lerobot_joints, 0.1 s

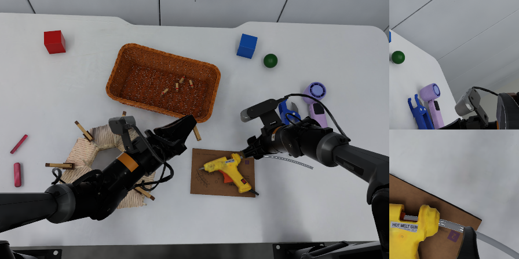R joints 14 93 -37 -13 20 1, 293 -232 83, 31 5 -95, 40 -91 8, 54. L joints -58 93 -29 -14 -59 -48, 264 -29 270, 69 -72 -7, -35 -42 84, 6. Camera 3 7 862, 38 -8 -92, -2 -100 7
{"right_j1.pos": 13.8, "right_j2.pos": 93.3, "right_j3.pos": -36.8, "right_j4.pos": -12.6, "right_j5.pos": 19.8, "right_j6.pos": 0.6, "right_grip.pos": 54, "left_j1.pos": -57.8, "left_j2.pos": 93.2, "left_j3.pos": -29.5, "left_j4.pos": -14.2, "left_j5.pos": -58.8, "left_j6.pos": -47.6, "left_grip.pos": 6}

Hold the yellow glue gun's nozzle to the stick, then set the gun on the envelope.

{"right_j1.pos": 20.3, "right_j2.pos": 92.5, "right_j3.pos": -42.4, "right_j4.pos": -8.3, "right_j5.pos": 33.3, "right_j6.pos": -1.0, "right_grip.pos": 53, "left_j1.pos": -57.8, "left_j2.pos": 93.2, "left_j3.pos": -29.5, "left_j4.pos": -14.2, "left_j5.pos": -58.8, "left_j6.pos": -47.6, "left_grip.pos": 0}
